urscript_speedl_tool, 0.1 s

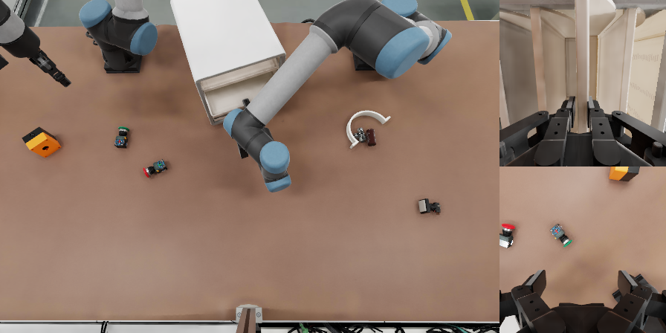R -558 620 506, 2 100 2, -74 0 67, 85. L -23 778 497, -33 -2 94, -3 -100 -3, 14. Camera 938, -2 94 34, 100 2 0

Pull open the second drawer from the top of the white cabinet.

speedl(in_tool([0.000, 0.000, 0.000, 0.00, 0.00, 0.00]), a=5) # right
rq_move(0) # right
speedl(in_tool([-0.001, -0.001, -0.059, 0.00, 0.00, 0.00]), a=5) # left
rq_move(255) # left
